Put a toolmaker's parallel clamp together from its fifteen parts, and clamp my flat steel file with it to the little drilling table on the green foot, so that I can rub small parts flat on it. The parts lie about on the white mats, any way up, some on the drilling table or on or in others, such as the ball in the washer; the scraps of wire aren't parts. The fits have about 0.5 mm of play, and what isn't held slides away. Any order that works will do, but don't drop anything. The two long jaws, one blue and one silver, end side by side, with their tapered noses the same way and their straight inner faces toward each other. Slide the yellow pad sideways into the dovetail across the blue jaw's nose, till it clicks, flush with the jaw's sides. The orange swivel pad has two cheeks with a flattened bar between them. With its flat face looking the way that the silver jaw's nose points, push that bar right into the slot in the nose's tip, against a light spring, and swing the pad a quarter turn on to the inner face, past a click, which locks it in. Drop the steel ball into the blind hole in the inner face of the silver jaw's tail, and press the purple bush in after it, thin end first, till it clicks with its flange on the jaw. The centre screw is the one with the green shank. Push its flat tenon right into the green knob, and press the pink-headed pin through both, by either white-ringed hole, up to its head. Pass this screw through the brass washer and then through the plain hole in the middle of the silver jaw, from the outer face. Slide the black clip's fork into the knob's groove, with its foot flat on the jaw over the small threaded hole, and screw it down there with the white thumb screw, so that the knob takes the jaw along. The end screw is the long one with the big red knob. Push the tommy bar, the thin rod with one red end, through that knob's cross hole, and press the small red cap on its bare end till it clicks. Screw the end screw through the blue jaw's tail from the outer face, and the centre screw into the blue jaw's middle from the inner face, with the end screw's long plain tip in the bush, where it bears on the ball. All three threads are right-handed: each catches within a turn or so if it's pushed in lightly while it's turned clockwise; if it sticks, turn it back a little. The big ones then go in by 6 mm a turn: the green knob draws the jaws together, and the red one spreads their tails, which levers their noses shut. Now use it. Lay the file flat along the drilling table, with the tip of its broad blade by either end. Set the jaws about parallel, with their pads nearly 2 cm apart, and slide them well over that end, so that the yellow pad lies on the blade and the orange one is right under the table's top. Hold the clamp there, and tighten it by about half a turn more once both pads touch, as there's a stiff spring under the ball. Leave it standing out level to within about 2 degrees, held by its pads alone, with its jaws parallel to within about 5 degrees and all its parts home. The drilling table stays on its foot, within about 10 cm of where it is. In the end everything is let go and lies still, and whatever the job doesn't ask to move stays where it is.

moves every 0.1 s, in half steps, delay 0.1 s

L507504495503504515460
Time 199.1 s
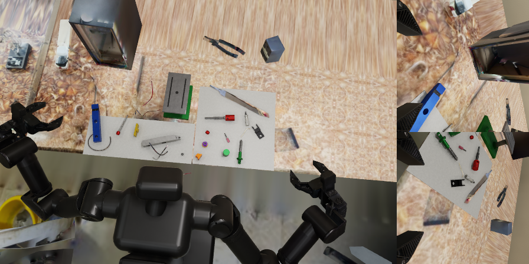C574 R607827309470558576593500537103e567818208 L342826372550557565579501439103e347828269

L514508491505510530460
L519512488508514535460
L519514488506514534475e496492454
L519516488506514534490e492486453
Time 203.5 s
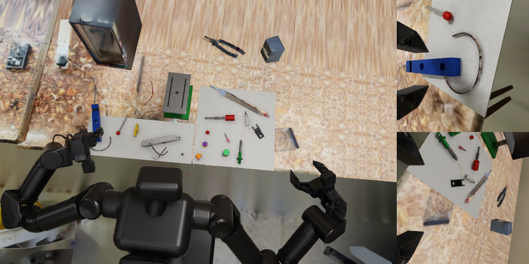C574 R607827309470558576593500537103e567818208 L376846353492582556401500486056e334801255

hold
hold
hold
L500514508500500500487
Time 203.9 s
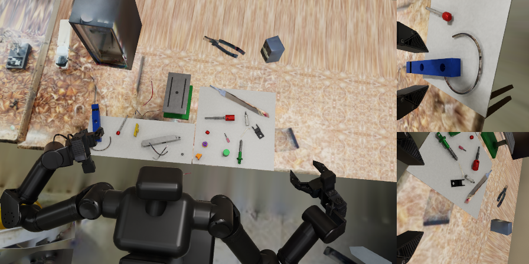C574 R607827309470558576593500537103e567818208 L377846353492582556401499486056e334800256

L500526518500502500487
L499520512498502500490
L500516510
L501516515
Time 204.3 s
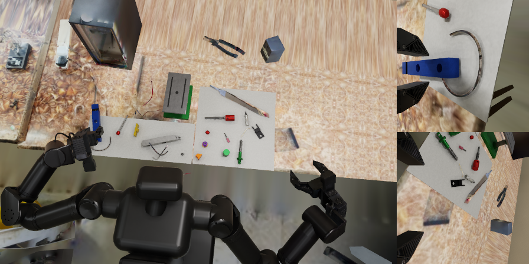C574 R607827309470558576593500537103e567818208 L376849356492582556401499487044e334800257

L501518515
L500512510
L498508508
L498508508
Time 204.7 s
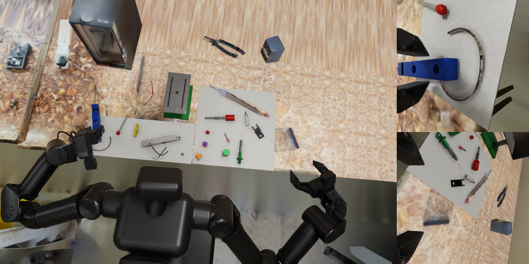C574 R607827309470558576593500537103e567818208 L377852358492583556401499487043e333799259

L498508508
L500508508
L498508508
L498508508
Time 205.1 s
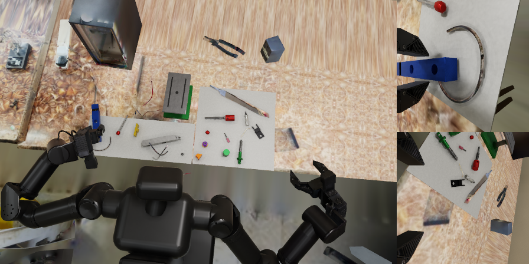C574 R607827309470558576593500537103e567818208 L376854359492583556401499487043e333799260

L499506506
L499502504
hold
hold
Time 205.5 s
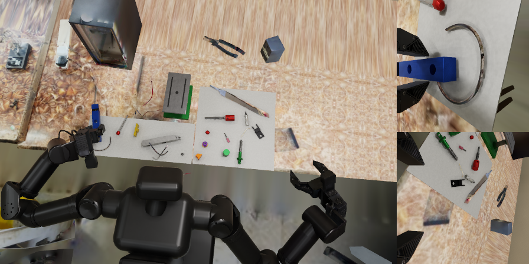C574 R607827309470558576593500537103e567818208 L376855360492583556401499487043e333799261

hold
L500500502
L500502502
L500504500
L500504500
L500506500
L500506500
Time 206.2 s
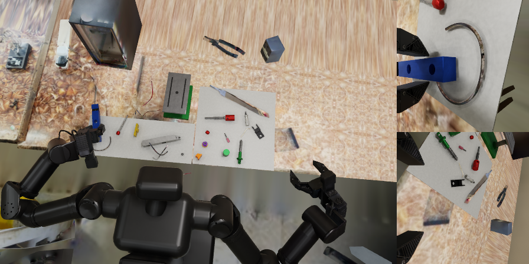C574 R607827309470558576593500537103e567818208 L376855360492582556401499487043e333799261

L500506498
L500506498
L500506498
L500506498
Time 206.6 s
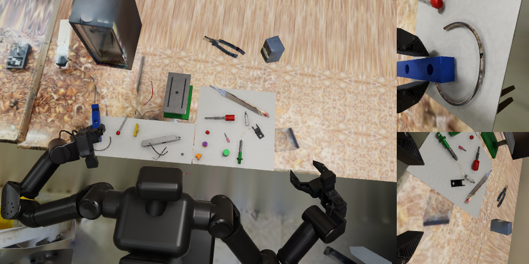C574 R607827309470558576593500537103e567818208 L376856360492582556401499487043e333799261

L500506498
L500500500
hold
hold
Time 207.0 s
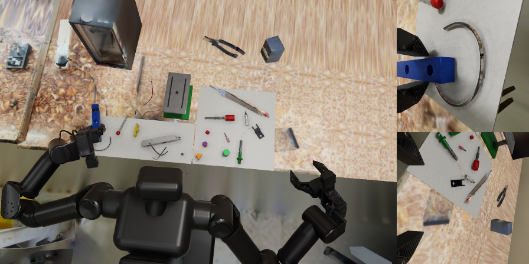C574 R607827309470558576593500537103e567818208 L376856361492582556401499487043e333799261

hold
hold
L498496500
L498492498502500500500
L498492500502500500460
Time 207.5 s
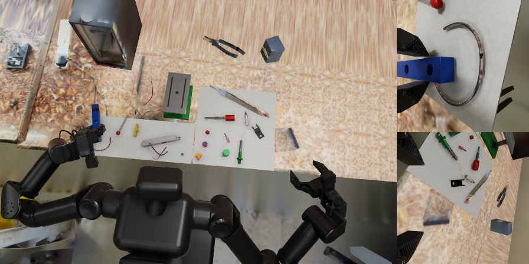C574 R607827309470558576593500537103e567818208 L376856360492583556401499487043e333799261

L500496498502500500460
L502498500502500500467
L502498500500500500468
L502498500500500500468
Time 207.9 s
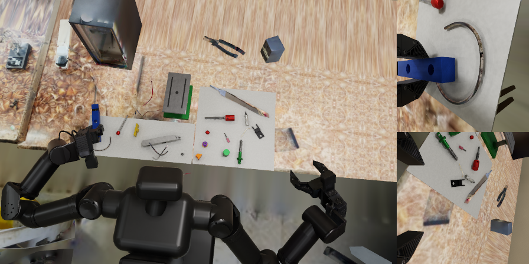C574 R607827309470558576593500537103e567818208 L376856360492582556401499487032e333799260

L502498502500500498468
hold
hold
hold
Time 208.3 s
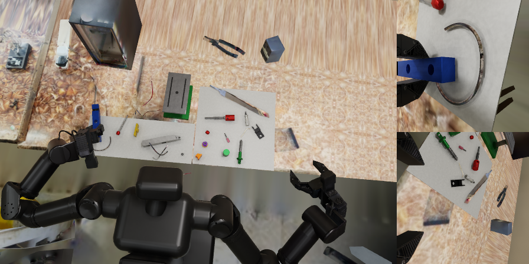C574 R607827309470558576593500537103e567818208 L376856360492582556401499487032e333799260

hold
R500500500500500500460 L500486500
R500500500500500500460 L502474500
R500500500500500500460 L499466504
R500500500500500500470 L501466504
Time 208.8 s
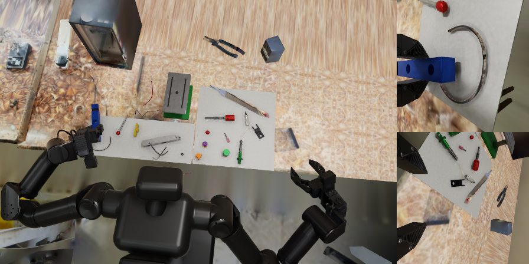C574 R607827309470558576593500537074e567818208 L376853360493583556401500487032e333799260

R500500500500500500485 L501466504
R500500500500500500493 L501466504
L501466504
Re502490492 L501468504
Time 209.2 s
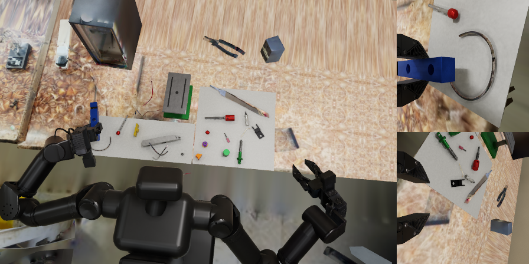C574 R607827309470558576593500537052e567818207 L377847360493583556401500487032e333798262

Re502488492 L507472504500504498490
L516474504497506495490
L518474504495506495490
L518472504495506495490
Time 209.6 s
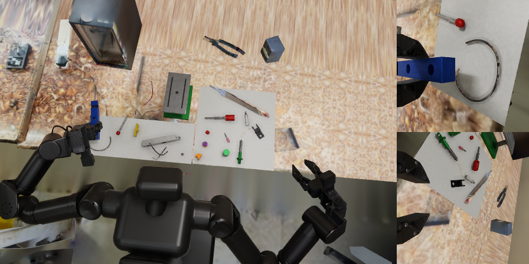C574 R607827309470558576593500537052e567817206 L379842359497584554401503490032e332796264

L516474504497506493490
L515474506497506493490
L511482505
L513484505497502497490
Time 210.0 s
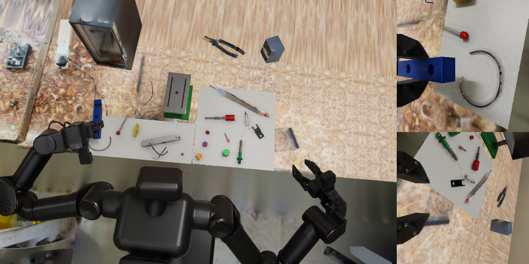C574 R607827309470558576593500537052e567816206 L383837360503586551400507494032e332794268

L518482500495504495490
L522478503495506493490
L522478503495506493490
L522478503494506492490
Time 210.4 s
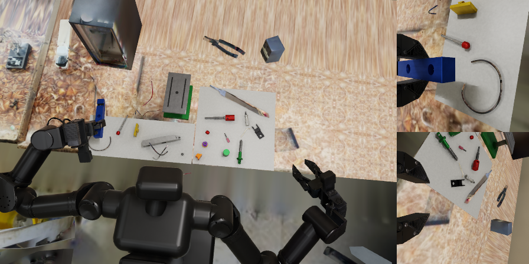C574 R607827309470558576593500537052e567816206 L387834359509588548401512497032e332791271

L522478503494506492490
L515484506497504495490
L516484504497504495490
L523482499494506492490
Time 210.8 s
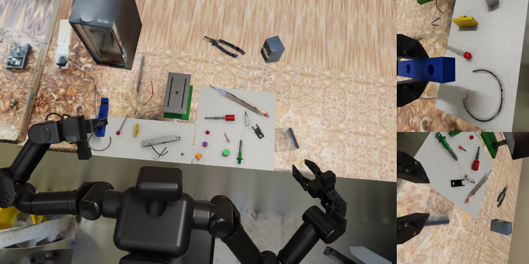C574 R607827309470558576593500537052e567816206 L391831359515589543401517500032e332788275

L524480501494506490490
L524480503494506490490
L524482501494504492490
L524482501494504492490
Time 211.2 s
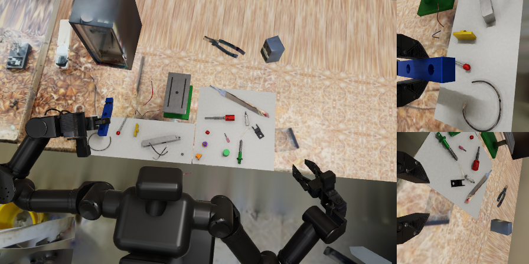C574 R607827309470558576593500537052e567816206 L396827359523590538403524503032e332786279

L516486504497504495490
L516486504497504495490
L523484499494504492490
Re501492494 L527482500492504490490
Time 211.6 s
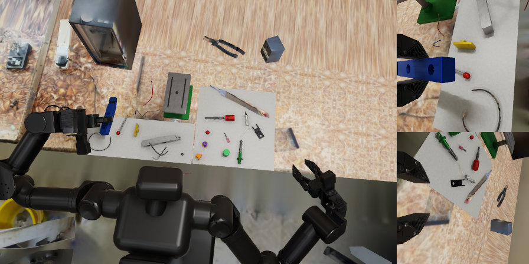C574 R607827309470558576593500537052e567816206 L400824359528590534404529504032e332783282

Re501492494 L524484501494504490490
L525486500494506490490
L525486498492506490490
L527486500492504492490
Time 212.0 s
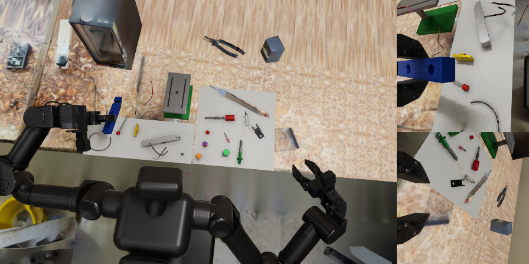C574 R607827309470558576593500537052e568815206 L405821359536589528407536506032e333781285

L527488500492504492490
L527488498490504490490
L525488498490504490490
L527490500492504492490
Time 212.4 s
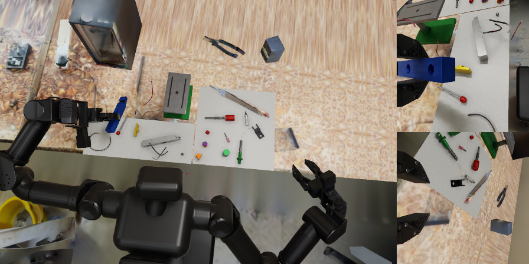C574 R607827309470558576593500537052e568815206 L410818358543587522410543506032e334778289

L525490500492504492490
R488498506502496498500 L523492497492502492490
R477496509505494497500 L521494499494502492490
R471498512505492497500 L521494499494502492490
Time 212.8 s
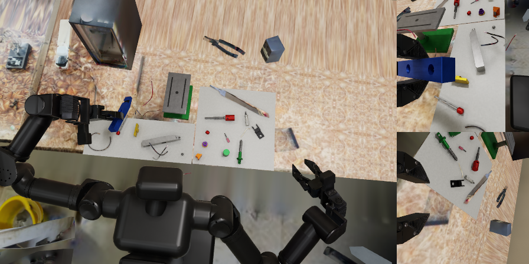C574 R606826309469558576592499538052e567816206 L415815358549586516413549506032e335776292

R471498512505492497500 L521494499494502492490
R470496514505492497500 L521494499494502492490
R470496514505492497500 L521492499492504492490
R468498513507490495500 L521492497492504492490
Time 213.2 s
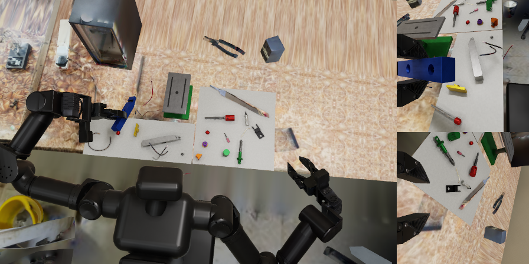C574 R601825312467556576590495543052e566817206 L419813358554583512416554505032e336775294

R473498512505492497500 L519496498493502494490
R473498510505492497500 L519496498493502494490
R471496512505492497500 L519494498494502492490
R471498512505492497500 L521494499494502492490
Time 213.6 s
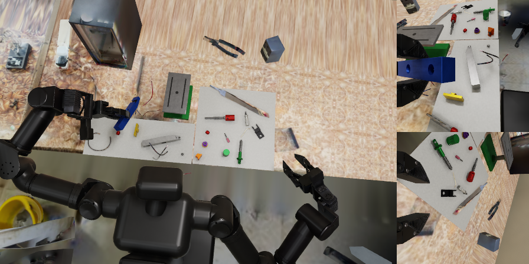C574 R596824314464554576587491548052e565819206 L423811358558581507419558504032e338773297

R470496514507492497500 L521496497492500492490
R468496513507492497500 L521496497492500492490
R468498513505490497500 L521496499492502492490
R471498512505490497500 L521494499493502494490
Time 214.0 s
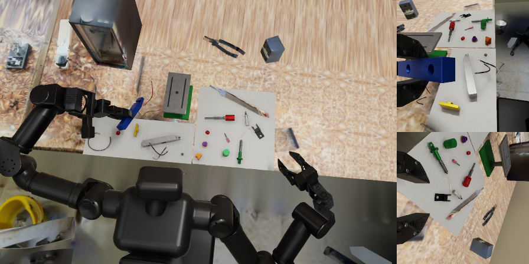C574 R590824316461552576584487552052e564820206 L427810357563577503423563502032e339773299

R473496510505492497500 L519496498493502494490
R471496512505492497500 L521496499494500492490
R470496514505492497500 L521498499492500492490
R470496514505492497500 L521496497492500492490
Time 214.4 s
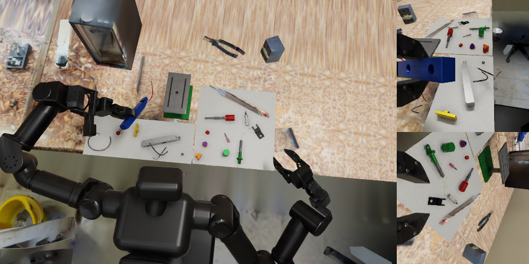C574 R585823319458551575581483557052e564821207 L431808357567574499426567500032e340772301

R469496511507492497500 L521498499491500494490
R469496511507492497500 L521496499492500492490
R471498512505492497500 L521496499494500492490
R470496514505490495500 L521498499494502492490
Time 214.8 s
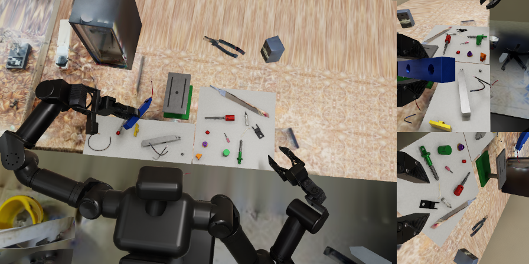C574 R580822321455549575577479560052e563822207 L435807357571570496430571496032e341771303

R473496512505492495500 L521498499493502494490
R473496512505492497500 L519498498491500494490
R471496512505492497500 L521496499492500492490
R470496514505492497500 L521498499492500492490
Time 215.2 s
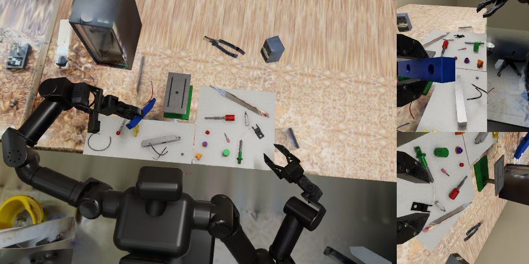C574 R575821323453548574573474563052e563823208 L439806356574566492433574494032e342771305

R468496513505490495500 L521500497492500492490
R468496513505490495500 L521500497492500492490
R468496513507490497500 L521498499491500494490
R470496514507492497500 L521498499491500494490
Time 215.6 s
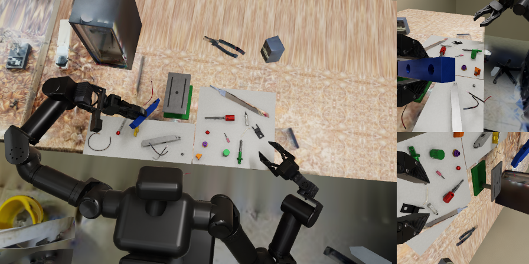C574 R569820326449547573568470567052e564824209 L443805356578562489437577490032e343771307

R475496511505492497500 L521498499494500492490
R473496510505492495500 L519500498494498492490
R471496512505492495500 L521500499491498494490
R468496513505490497500 L523500497491500494490
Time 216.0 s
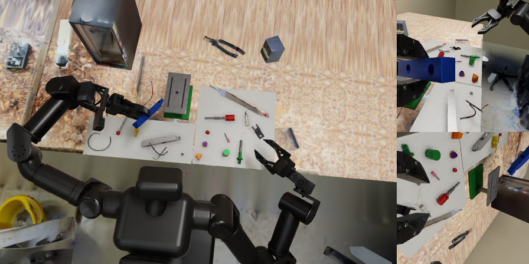C574 R564820328447545572564466569052e564825211 L447804356581557487442580486032e344771309

R468496513505490497500 L523502497492500492490
R470496514505492495500 L521500499492498492490
R469494511505492495500 L521500497492498492490
R469494511505490495500 L522500495492500492490
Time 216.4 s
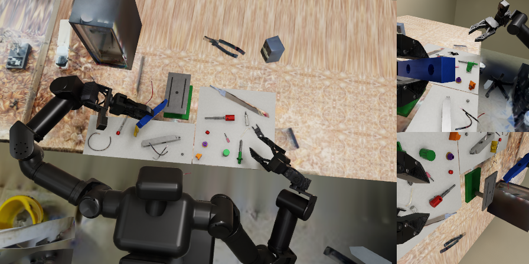C574 R559819330444544570559462571052e565825212 L451804356584552484446582481032e345772310

R473496512505492497500 L520502494493500494490
R473496512505492497500 L519502496493500494490
R469496511505490495500 L521500497491498494490
R468496513505490495500 L523502497492498492490
